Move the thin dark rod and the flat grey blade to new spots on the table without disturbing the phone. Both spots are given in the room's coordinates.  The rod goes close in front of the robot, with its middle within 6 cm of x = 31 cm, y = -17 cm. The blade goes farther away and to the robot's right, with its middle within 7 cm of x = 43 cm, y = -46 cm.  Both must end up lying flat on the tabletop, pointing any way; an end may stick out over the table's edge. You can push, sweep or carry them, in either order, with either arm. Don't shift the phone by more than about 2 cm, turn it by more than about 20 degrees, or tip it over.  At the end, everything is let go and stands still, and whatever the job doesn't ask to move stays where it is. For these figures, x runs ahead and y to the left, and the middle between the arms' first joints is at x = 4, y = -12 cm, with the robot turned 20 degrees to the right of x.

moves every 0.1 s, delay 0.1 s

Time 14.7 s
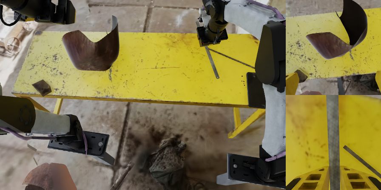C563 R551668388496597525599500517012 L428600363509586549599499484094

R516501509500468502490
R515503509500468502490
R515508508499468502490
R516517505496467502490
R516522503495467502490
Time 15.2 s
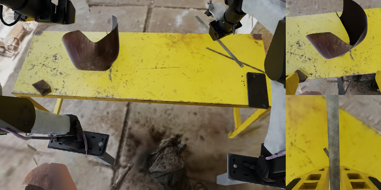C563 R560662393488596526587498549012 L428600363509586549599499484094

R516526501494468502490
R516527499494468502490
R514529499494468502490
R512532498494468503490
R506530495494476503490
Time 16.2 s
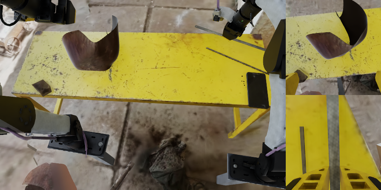C563 R572669397479597515551497586012 L428600363509586549599499484094

R500531497495497504490
R498529498496498504490
R497530498496498504490
R498532497496498504490
R498533496495498504490
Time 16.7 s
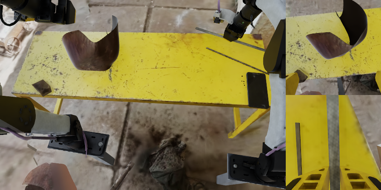C563 R573671398479596516550497587012 L428600363509587549599499484094

R498532494494499504490
R498530494494499505490
R497528494494499505490
R497528494494499504490
R497528494494499504490
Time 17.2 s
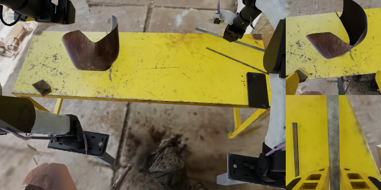C563 R573673398478596515549498587012 L428600363509587549599499484094

R497524494495499504490
R498514496497499503490
R499504498
hold
hold
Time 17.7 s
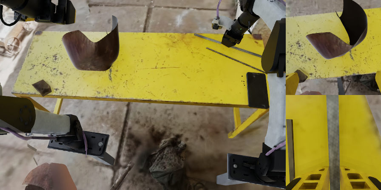C563 R573679396475596511548503587012 L428600363509587549599499484094

hold
hold
R500499499500500500527
R500498500500500500527
R500491500500501499520
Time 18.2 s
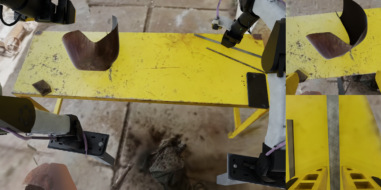C563 R573679396474596510548503588036 L428600363509587549599499484094

R500484501
R505471487500502499500
R511458474501504498500
R515462463501505497500
R517464470505506497500
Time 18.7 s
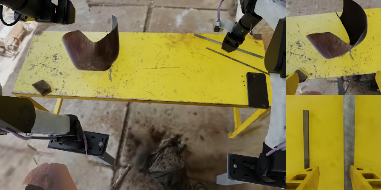C563 R574676386474597504549509587037 L428600363509587549599499484094

R517474481508505496500
R515486487507504496500
R513492490505504496500
R511492494505503496500
R510489497506503496500
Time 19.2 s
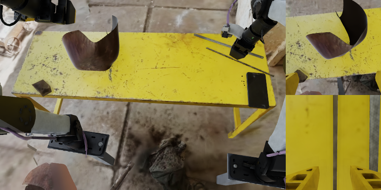C563 R577673377475597507552507585037 L428600363509587549599499484094

R509487499506503496500
R509487499506503496500
R509488499505503497500
R509489498504503497500
R509489499504503497500
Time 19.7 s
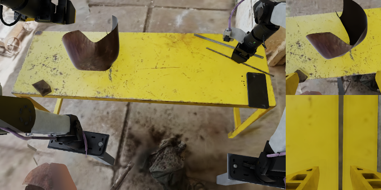C563 R579674374476597509554506584037 L428600363509587549599499484094

R508488501504502497500
R506487502504502497500
R506486504505502497500
R505486503504502497500
R505486504504501497500
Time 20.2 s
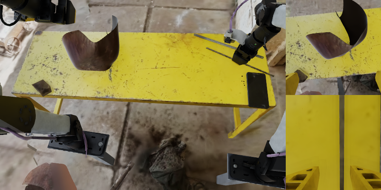C563 R579675373476597509554505584037 L428600363509587549599499484094

R505486504504501497500
R505487504503501497500
R504491503502501498500
R502497501
hold
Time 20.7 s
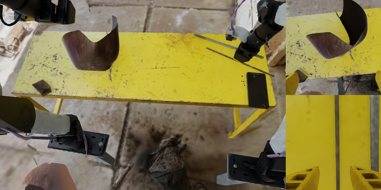C563 R581671374479597513555501584037 L428600363509587549599499484094

hold
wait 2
R500507501
R501513501
R501517501
R501519500
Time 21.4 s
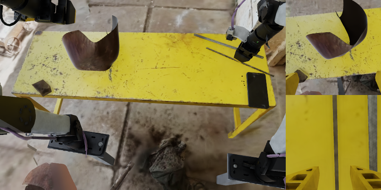C563 R581671375479597514555499583037 L428600363509587549599499484094

R500522498
R500524496
R499527495497500501500
R499527494497500501500
R499528494496500501500
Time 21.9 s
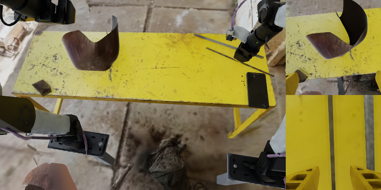C563 R581673375480597516555498583037 L428600363509587549599499484094

R499528495496500501500
R499526495496500501500
R499524494496500501500
R499521493496500501500
R499520493496499501500
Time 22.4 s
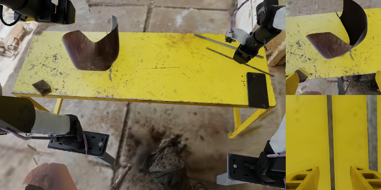C563 R581675376480596517555497583037 L428600363509587549599499484094

R499520493495499501500
R499520493495499501500
R498518493496500501500
R499511495
R499503499
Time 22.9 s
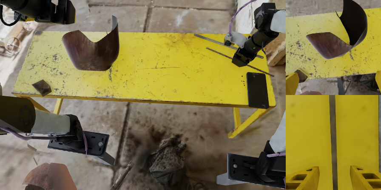C563 R581679374479597514555500583037 L428600363509587549599499484094

R499502499
R499502498
R499502498499499500463
R499502498499499500463
R499502497498499500485
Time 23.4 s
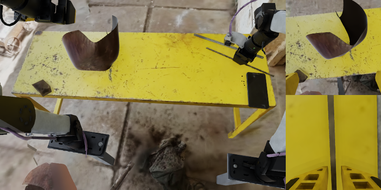C563 R582680375479597514556500583005 L428600363509587549599499484094

R499502497498500500495
R499502497498500500495
R499501498499500500495
R499496497
R499491497
R499483498
R499475498
R499470500
R500466505
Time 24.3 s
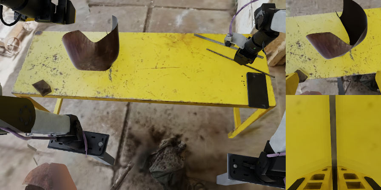C563 R581678372478597509555504583005 L428600363509587549599499484094

R500467508504500499495
R501467509506500499495
R501470510506500499495
R501473510507500499495
R501473512508500499495
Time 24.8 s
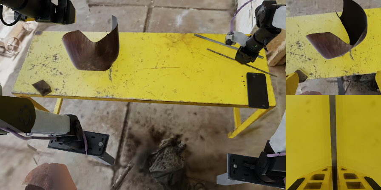C563 R581676371478597506555507583005 L428600363509587549599499484094

R501474512508500499495
R501474513508500499495
R501474513508500499495
R501476512508500499495
R500482508506500499495
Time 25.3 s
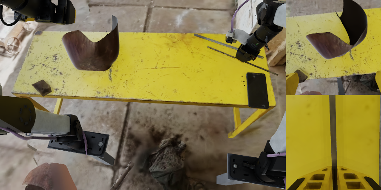C563 R581671373478597510555504583005 L428600363509587549599499484094

R500492504503500499495
R500501502
R500504501
R500504500
R500504500
R500504501
R500504500
R500504500
R500504500
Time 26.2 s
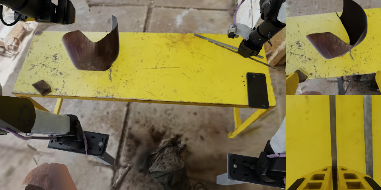C563 R582668375479597514556500583005 L428600363509587549599499484094

R500504499
R500504499
R500504499
R500504499
R500504499
R500503499
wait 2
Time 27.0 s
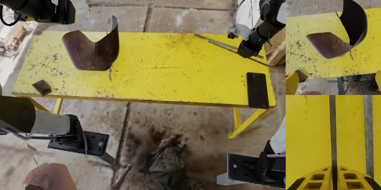C563 R582669375479597513556500583006 L428600363509587549599499484094

hold
R489500496
R479500493
R467499488
R457496484
R456489486
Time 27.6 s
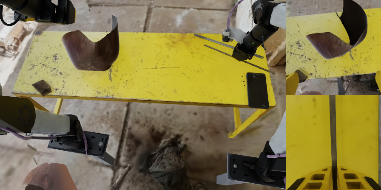C563 R574673371479597509555504584006 L428600363509587549599499484094

R458483489505501500495
R460481491506502501495
R461484490505503501495
R460486489504503500495
R459487488503503500495
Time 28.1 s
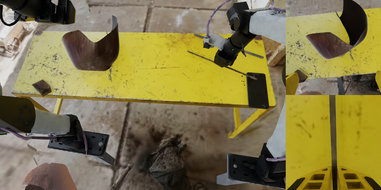C563 R558672366479597509554503584006 L428600363509587549599499484094

R460487489504503500495
R460486488504503501495
R461486488504503501495
R461486488504503501495
R460486488504503501495
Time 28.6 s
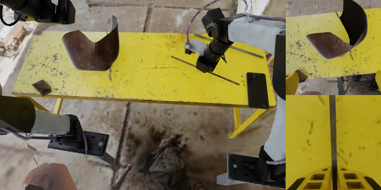C563 R539671360480598509553503585006 L428600363509587549599499484094

R460487488503503501495
R461486488503503501495
R460486489504503501495
R458486492504504501495
R458486494504504502495
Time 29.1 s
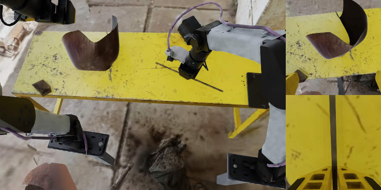C563 R523671353481598509553502585006 L428600363509587549599499484094

R458492494504503502495
R462501493502503501495
R467507492501503500495
R474505496502503500495
R480505500503503501495
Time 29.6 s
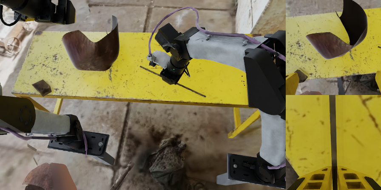C563 R508672348481598510554502584006 L428600363509587549599499484094

R485506503503503501495
R487507505503502502495
R488507504503501501495
R489505504503501502495
R490502503503500502495
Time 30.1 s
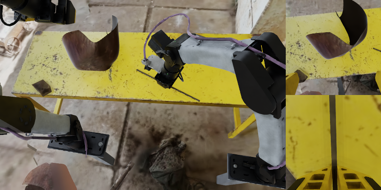C563 R505676348482598511556501583006 L428600363509587549599499484094

R492502503503500502495
R493504502
R494507501
R495509499
R496508498
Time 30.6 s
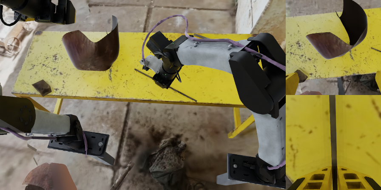C563 R503677349480597513556501583006 L428600363509587549599499484094

R498506498
R499504498
R499503498
R500504498
R500503498
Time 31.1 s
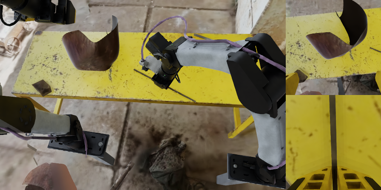C563 R503677349479597513556501583006 L428600363509587549599499484094

R500503498
R499501499
hold
hold
hold
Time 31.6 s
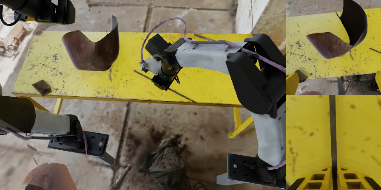C563 R503678349480597513556500583006 L428600363509587549599499484094

hold
R500500500500500499540
R500500500500500500540
R501494499500500500529
R501488499
R508469496
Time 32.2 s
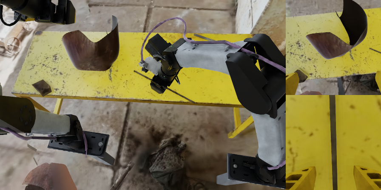C563 R503678349480597513556500583046 L428600363509587549599499484094

R514450493
R523435490
R530425488503500503500
R539431484502500502500
R549444479
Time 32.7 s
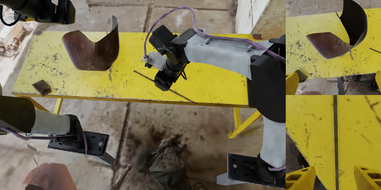C563 R508663345480597514556499583046 L428600363509587549599499484094

R551461475
R547470473497498499500
R539474476498497500500
R535475478499497501500
R531476481499497502500
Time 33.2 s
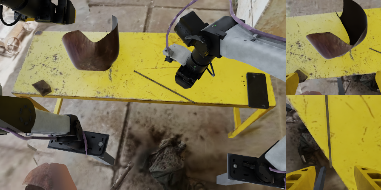C563 R526648338482597514557499582046 L428600363509587549599499484094

R529479482499497502500
R524482483499498502500
R520485485
R516487486
R514488489
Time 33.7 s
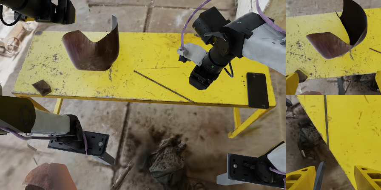C563 R534644334481597514557499582046 L428600363509587549599499484094

R512489489
R511489490
R511489490
R511489490
R510490491
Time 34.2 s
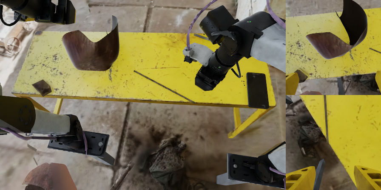C563 R537642332482597514557499582046 L428600363509587549599499484094

R507491492
R505492493
R504493494
R504493494
R504493495
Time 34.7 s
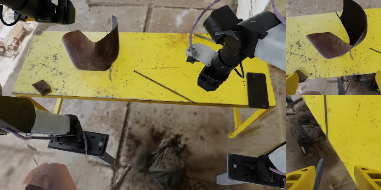C563 R538642331482597513556499583046 L428600363509587549599499484094

R503494495
R501496497
R500499498
hold
hold
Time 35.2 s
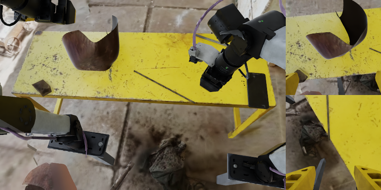C563 R539640330479597513555500583046 L428600363509587549599499484094

hold
hold
hold
hold
hold
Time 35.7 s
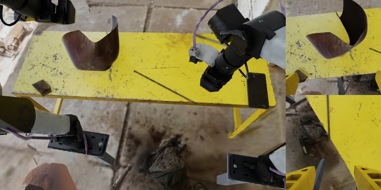C563 R539640330479597513555501583046 L428600363509587549599499484094

hold
hold
hold
hold
hold
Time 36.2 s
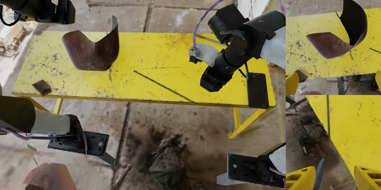C563 R539640330479597513555501583046 L428600363509587549599499484094

hold
hold
hold
hold
hold
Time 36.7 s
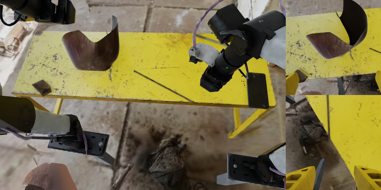C563 R539640330479597513555501583046 L428600363509587549599499484094

done
